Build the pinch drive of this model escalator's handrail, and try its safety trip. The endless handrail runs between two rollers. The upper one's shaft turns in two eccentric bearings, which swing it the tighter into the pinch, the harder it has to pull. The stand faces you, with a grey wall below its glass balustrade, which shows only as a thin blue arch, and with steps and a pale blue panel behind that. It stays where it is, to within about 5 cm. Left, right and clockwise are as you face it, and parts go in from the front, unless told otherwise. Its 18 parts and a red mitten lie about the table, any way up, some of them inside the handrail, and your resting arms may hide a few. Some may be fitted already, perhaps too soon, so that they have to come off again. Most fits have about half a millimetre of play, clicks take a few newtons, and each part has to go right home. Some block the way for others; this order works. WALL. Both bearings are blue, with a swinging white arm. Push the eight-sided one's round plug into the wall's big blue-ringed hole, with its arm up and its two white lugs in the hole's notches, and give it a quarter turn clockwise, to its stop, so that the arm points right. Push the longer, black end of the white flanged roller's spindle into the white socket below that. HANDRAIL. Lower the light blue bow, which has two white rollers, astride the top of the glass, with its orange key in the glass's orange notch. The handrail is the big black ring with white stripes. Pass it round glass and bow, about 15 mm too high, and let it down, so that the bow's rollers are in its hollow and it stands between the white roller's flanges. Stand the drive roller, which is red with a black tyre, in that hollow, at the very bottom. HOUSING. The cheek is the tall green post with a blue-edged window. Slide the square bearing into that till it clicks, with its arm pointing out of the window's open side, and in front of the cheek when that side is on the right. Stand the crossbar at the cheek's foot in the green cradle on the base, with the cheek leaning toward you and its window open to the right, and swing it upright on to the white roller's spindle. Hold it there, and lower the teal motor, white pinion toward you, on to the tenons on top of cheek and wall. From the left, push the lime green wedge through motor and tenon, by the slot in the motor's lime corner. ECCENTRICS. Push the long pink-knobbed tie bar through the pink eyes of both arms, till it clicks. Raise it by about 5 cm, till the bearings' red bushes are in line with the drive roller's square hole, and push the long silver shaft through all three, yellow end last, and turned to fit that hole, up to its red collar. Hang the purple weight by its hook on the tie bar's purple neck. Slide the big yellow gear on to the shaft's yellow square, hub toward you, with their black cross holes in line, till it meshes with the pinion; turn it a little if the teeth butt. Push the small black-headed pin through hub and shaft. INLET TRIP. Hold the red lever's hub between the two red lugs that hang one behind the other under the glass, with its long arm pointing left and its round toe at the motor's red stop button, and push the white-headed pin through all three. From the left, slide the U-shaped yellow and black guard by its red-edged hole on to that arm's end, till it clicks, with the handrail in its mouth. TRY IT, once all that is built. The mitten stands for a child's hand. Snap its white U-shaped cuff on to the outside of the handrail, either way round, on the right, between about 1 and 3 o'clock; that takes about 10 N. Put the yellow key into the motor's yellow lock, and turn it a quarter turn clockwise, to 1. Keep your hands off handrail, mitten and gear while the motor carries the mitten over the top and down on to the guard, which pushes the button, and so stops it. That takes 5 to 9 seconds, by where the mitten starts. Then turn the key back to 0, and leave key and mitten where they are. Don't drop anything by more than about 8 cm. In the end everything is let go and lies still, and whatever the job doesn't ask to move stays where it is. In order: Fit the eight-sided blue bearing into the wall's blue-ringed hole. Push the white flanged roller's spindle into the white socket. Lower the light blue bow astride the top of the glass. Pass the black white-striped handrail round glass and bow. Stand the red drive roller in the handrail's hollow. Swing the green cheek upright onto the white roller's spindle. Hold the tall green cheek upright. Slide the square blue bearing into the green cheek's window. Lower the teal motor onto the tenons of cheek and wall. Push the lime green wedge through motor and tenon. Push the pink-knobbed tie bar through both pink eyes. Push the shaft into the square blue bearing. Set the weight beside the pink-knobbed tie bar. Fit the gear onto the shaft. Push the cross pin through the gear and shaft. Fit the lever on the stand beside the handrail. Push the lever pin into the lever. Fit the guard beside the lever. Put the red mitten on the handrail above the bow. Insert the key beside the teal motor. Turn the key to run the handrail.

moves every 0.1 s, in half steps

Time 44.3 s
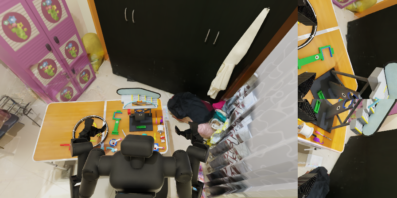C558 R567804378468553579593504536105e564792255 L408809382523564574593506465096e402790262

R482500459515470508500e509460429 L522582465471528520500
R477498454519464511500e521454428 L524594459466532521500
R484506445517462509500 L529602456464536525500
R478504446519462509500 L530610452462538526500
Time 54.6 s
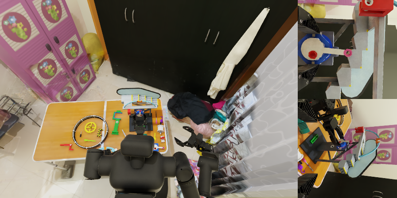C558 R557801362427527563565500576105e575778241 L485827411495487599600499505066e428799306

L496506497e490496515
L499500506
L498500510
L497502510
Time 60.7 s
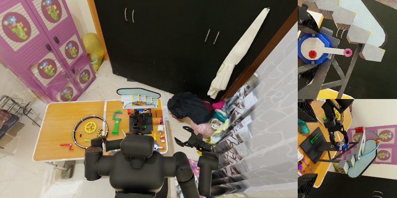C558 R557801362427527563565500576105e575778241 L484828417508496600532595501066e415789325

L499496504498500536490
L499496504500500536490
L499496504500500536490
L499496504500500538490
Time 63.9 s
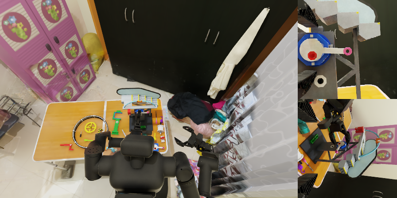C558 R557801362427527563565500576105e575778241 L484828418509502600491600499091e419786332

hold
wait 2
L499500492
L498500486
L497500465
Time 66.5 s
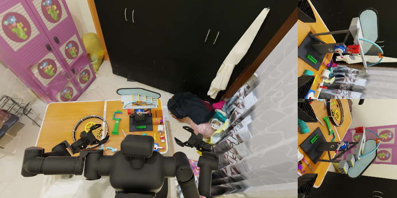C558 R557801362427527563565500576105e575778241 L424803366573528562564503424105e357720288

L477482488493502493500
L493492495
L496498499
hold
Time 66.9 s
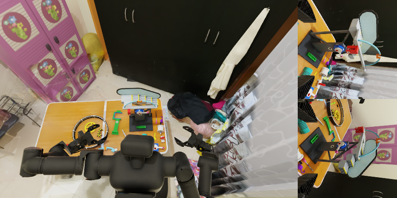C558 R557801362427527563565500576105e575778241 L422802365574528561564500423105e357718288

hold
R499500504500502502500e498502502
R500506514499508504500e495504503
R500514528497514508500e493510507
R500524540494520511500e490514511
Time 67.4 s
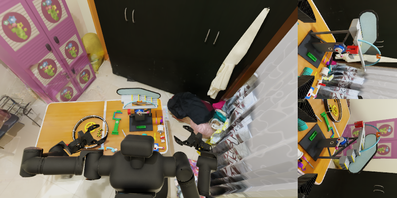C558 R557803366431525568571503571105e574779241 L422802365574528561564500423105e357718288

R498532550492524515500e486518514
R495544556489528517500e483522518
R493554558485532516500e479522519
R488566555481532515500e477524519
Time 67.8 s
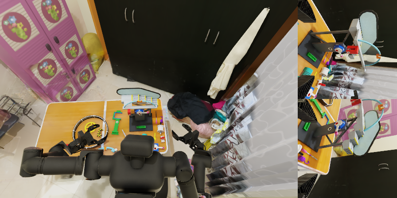C558 R558814378446526580584517552105e571783245 L422802365574528561564500423105e357718288

R482574552480532513500e476524523
R475582547478532511500e476524525
R466588537476530510500e474524524
R458592526472526508500e474524526
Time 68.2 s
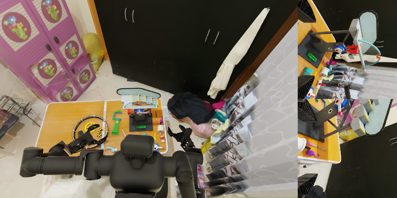C558 R554832387464538585592529526105e566788249 L422802365574528561564500423105e357718288

R453592515471524504500e474522526
R448584508473520502500e474520526
R445578500474516500500e476518525
R446570494474512496500e478516525
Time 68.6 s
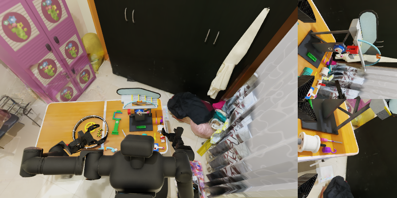C558 R546850387478556580595531504105e562792254 L422802365574528561564500423105e357718288

R449558490479508495500e481514521
R453546489483506495500e481512519
R461538488484506496500e485510516
R469526491488504496500e488508512
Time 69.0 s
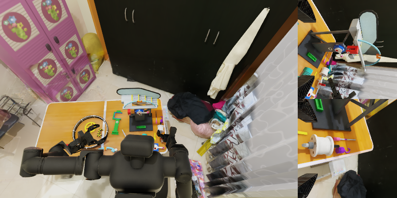C558 R539860384485567573596527495105e559794258 L422802365574528561564500423105e357718288

R481512495494500499500e493504507
R490504498e497502504
hold
hold
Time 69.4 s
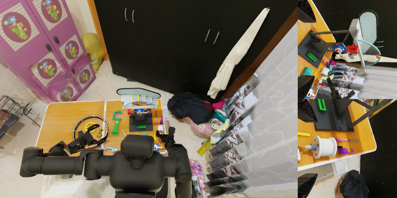C558 R537861384485568572596526495105e558795259 L422802365574528561564500423105e357718288

R498498502
R498498502
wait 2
R496512514
R492522525
R490536539
R488546549e525512561
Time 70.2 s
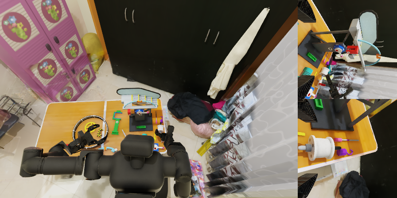C558 R535867390485568572596527495105e557797264 L422802365574528561564500423105e357718288

R493530531e538504544
R501522522
R496526526
R497522522
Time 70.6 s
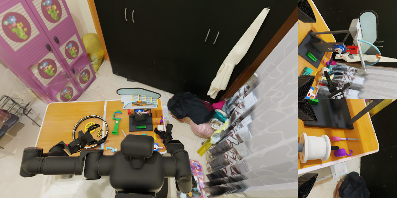C558 R534872395485568572596527495105e561798272 L422802365574528561564500423105e357718288

R496512514e523498524
R499504506e526496514
R504504503
R502502500500500498460
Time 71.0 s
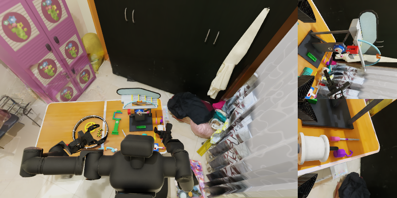C558 R534873397485568572596527495103e564798274 L422802365574528561564500423105e357718288

R502500500500500498460
R502500498500500498460
R502500500500500500460
R502500500500500500460
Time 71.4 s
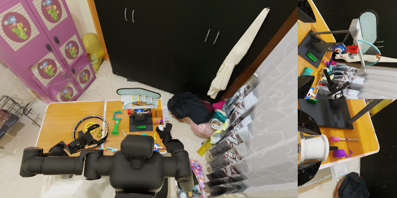C558 R534873397485568572596527495057e564798274 L422802365574528561564500423105e357718288

R502502498500500500460
R502502498498500500460
R502502498498500500460
R502502498500500500460
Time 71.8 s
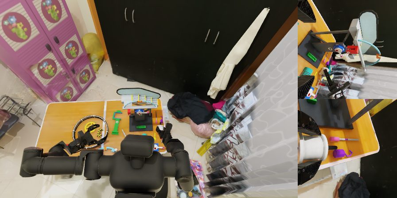C558 R534873397485568572596527495056e564797274 L422802365574528561564500423105e357718288

R503494496
R503484496
R502456484
R504430476e537482469
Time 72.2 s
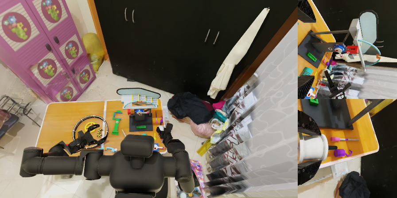C558 R535868394485569571596526495056e566796271 L422802365574528561564500423105e357718288

R504434476e539482472
R501450480
R498472488
R500486500
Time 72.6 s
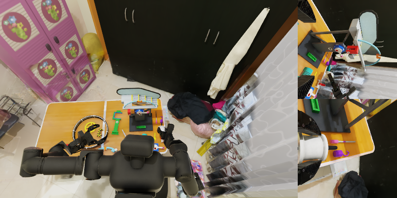C558 R536861390485569571596526495056e571794267 L422802365574528561564500423105e357718288

R497494504
R497492504
R497492504
R497492504
R497496504
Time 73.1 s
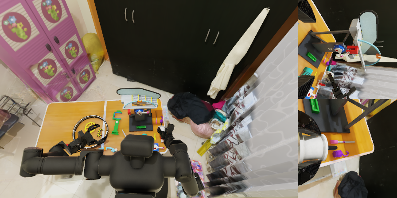C558 R535860390485568572596526495056e570794267 L422802365574528561564500423105e357718288

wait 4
R488496500500500502490
R478494501499500506490
R443484501499498518490
R417476501500496526490
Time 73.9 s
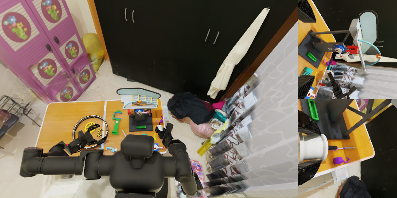C558 R528858390478567571594535496056e568795268 L422802365574528561564500423105e357718288

R391468501501494533490
R378464502500494536490e479510515
R374464503500492538490e483510520
R380468502501492535490
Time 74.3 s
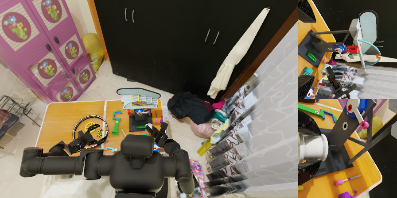C558 R503850391458558570581558500056e563797270 L422802365574528561564500423105e357718288

R396472504499494530490
R408476506500496528490e486508526
R445486526500498516490e504506543
R470498538499496504490
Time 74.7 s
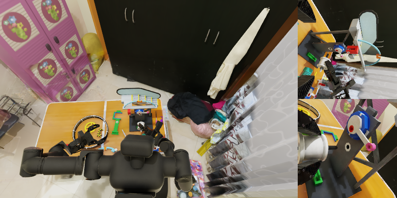C558 R488846393448551569571571501056e560799275 L422802365574528561564500423105e357718288

R491498543
R495500534
R495502519e521498532
R496500512e529496525
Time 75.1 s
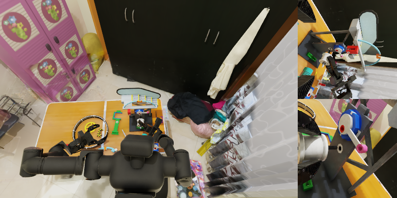C558 R487845401448550569570571502056e560799283 L422802365574528561564500423105e357718288

R500504502
hold
hold
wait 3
R502504500
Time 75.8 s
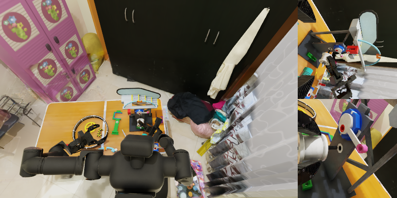C558 R487846401448550569571571502056e562799284 L422802365574528561564500423105e357718288

R501504508
R500502514e515496523
R498498512e519496523
R499500508
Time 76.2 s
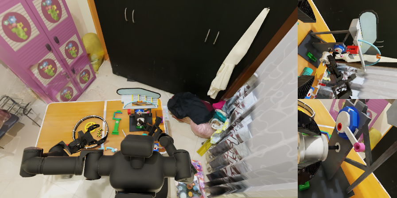C558 R487846403448550569571571502056e564798287 L422802365574528561564500423105e357718288

R497500510
R498500512
R498498512
R496498512e509496518
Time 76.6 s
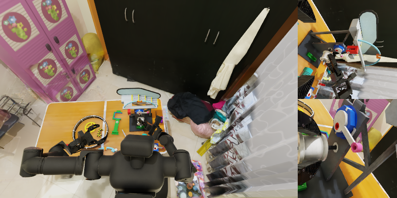C558 R487846405448551569571571502056e564798289 L422802365574528561564500423105e357718288

R499500508e513496518
hold
hold
hold
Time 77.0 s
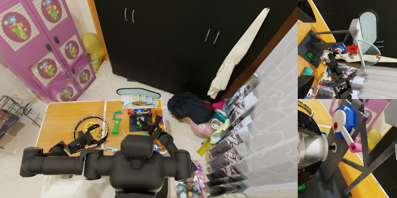C558 R487846406448550569571571502056e566798291 L422802365574528561564500423105e357718288

hold
R499500508
R500500514
R500500516
R498500516
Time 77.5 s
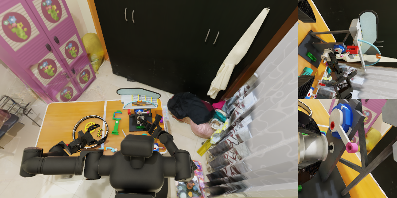C558 R487846408448550569571570502056e566797293 L422802365574528561564500423105e357718288

R498500514
R498500510e509496518
R498500510e511494518
R500500510
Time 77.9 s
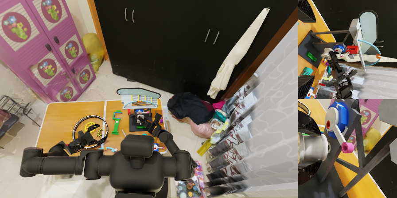C558 R487846411448550569571571502056e566797296 L422802365574528561564500423105e357718288

R498500510
R499500506
hold
hold
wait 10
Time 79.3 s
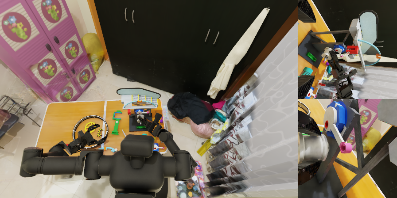C558 R487846411447551568571571502056e566797297 L422802365574528561564500423105e357718288

R500500502500500500524
R500500500500500500524
R500500500500500500521
R498502498500500500509
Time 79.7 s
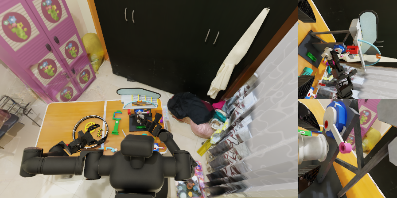C558 R487846411447550568571570502077e566797297 L422802365574528561564500423105e357718288

hold
hold
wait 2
R506494489
R513488482
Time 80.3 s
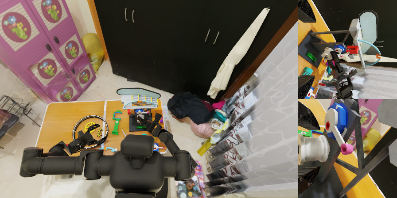C558 R487845410447550568571571503079e567797296 L422802365574528561564500423105e357718288

R527480472
R532474462
R528476466
R522482475
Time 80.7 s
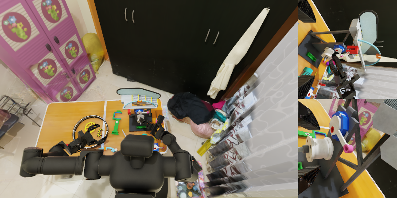C558 R492840404447550569571571503079e573795290 L422802365574528561564500423105e357718288

R512492488
R507498495
hold
hold
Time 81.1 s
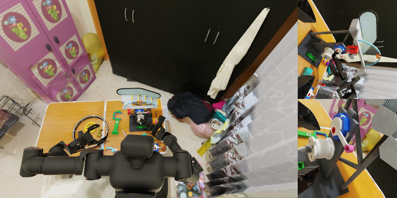C558 R493840403447550569571571503079e574795289 L422802365574528561564500423105e357718288

hold
hold
hold
R508498503e503500496
R527492508506504503500e506498485
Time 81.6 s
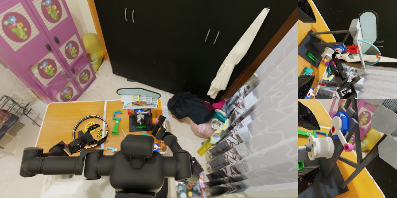C558 R494839403447550569570571503079e575795288 L422802365574528561564500423105e357718288

R554480514516508504500e511496467
R585476515520512503500e516492452
R611468513526514500500e521488441
R631458504531512497500e525482429
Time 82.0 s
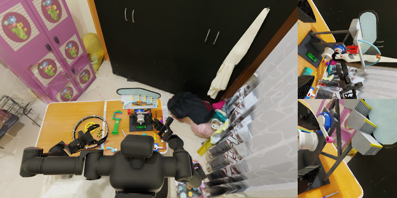C558 R512832406452535580570571511079e578792278 L422802365574528561564500423105e357718288

R644450488534508491500e528474421
R650440472539506484500e529466415
R642434455538500477500e531456414
R625434436537490471500e531448418
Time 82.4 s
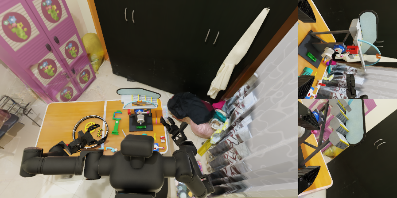C558 R540818400454516587577556530079e584785262 L422802365574528561564500423105e357718288

R607430423536484465500e532442422
R584438412528478462500e530436426
R557446406524470459500e528434436
R539458405519466456500e527434445
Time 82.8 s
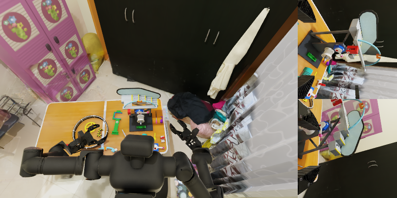C558 R554805381441512580579524556079e590773248 L422802365574528561564500423105e357718288

R524472407512466459500e523436455
R515480415509468465500e520442465
R509492429505472470500e516452474
R506496446501478478500e511464481
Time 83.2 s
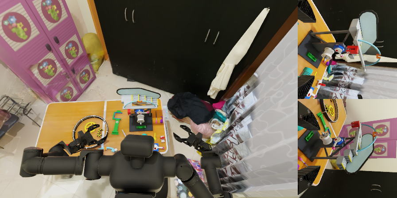C558 R557801365428523566568503573079e594762241 L422802365574528561564500423105e357718288

R503498468500486486500e506478489
R502500486499494494500e503490496
hold
hold
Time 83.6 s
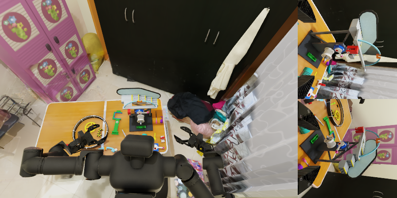C558 R557801362426527562565500576079e595760240 L422802365574528561564500423105e357718288

hold
hold
R498500500500500500526
R500500500500500500526
R500500500500500500520
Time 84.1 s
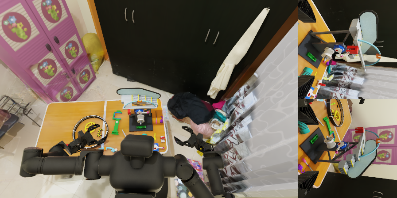C558 R557801362426527562564500576101e595760240 L422802365574528561564500423105e357718288

R500500500500500500508
hold
hold
hold
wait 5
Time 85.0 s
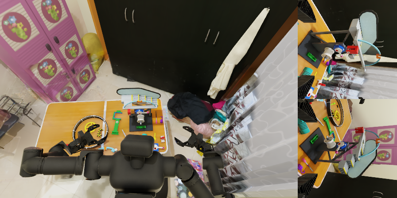C558 R557801362426527562564500576106e595760240 L422802365574528561564500423105e357718288

L496506497499502504460
L494514497497504506460
L487540492489512517460
L481562489484518526465
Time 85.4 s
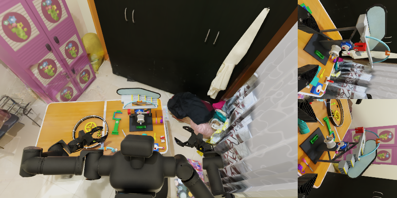C558 R557801362426527562564500576106e595760240 L421808363575538554558500419065e357717288

L474576488483522534482
L472586486480526537491
L468592487478528541500
L468596487477530543500
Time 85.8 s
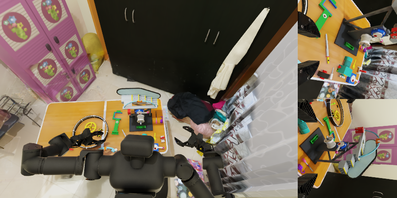C558 R557801362426527562564500576106e595760240 L414829357568567530541500409052e357719290

L468598487477532545500
L469598489477532543500
L473592492478528539500
L475588492478526539500
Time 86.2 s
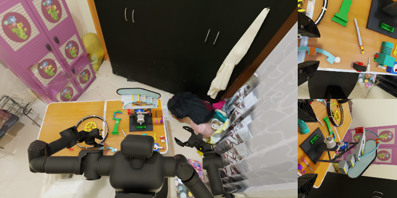C558 R557801362426527562564500576106e595760240 L406850352545589501519491402052e357731295

L481576493483524534500
L486566498486520526500
L490542498489512517500
L498522502495506509500
